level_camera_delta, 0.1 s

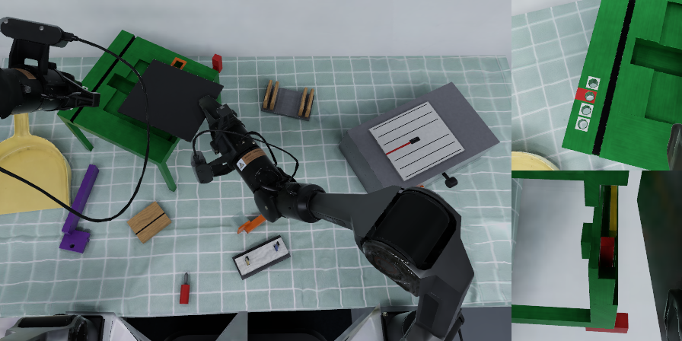R -69 656 392, -56 6 83, -6 -100 3, 4. L -277 574 370, 10 82 56, 98 3 -21, 0. Camera 847, 3 93 37, 100 -3 0

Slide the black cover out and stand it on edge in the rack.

R497475499505500506496 L500500500
